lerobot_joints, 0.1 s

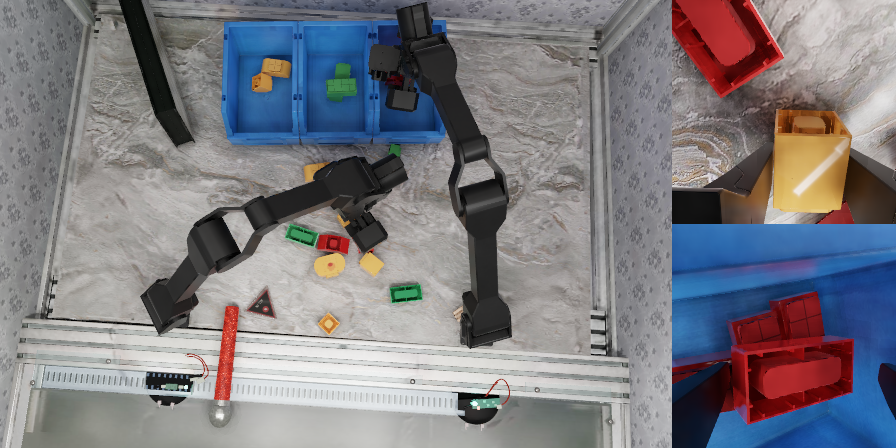R joints 19 134 117 -45 0 -68, 539 -127 78, 45 15 -88, 89 -10 44, 77. L joints -58 124 94 -61 0 -3, 217 -36 23, -1 0 -100, -81 -59 1, 29. Camera -53 -26 1223, 20 1 -98, 6 -100 0
{"right_j1.pos": 18.5, "right_j2.pos": 133.7, "right_j3.pos": 116.7, "right_j4.pos": -44.7, "right_j5.pos": 0.0, "right_j6.pos": -67.6, "right_grip.pos": 89, "left_j1.pos": -57.6, "left_j2.pos": 123.7, "left_j3.pos": 93.9, "left_j4.pos": -60.8, "left_j5.pos": 0.5, "left_j6.pos": -3.4, "left_grip.pos": 34}

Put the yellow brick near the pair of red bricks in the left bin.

{"right_j1.pos": 18.6, "right_j2.pos": 133.4, "right_j3.pos": 115.9, "right_j4.pos": -44.0, "right_j5.pos": 0.3, "right_j6.pos": -67.1, "right_grip.pos": 89, "left_j1.pos": -57.6, "left_j2.pos": 123.7, "left_j3.pos": 93.7, "left_j4.pos": -60.7, "left_j5.pos": 0.4, "left_j6.pos": -3.4, "left_grip.pos": 0}
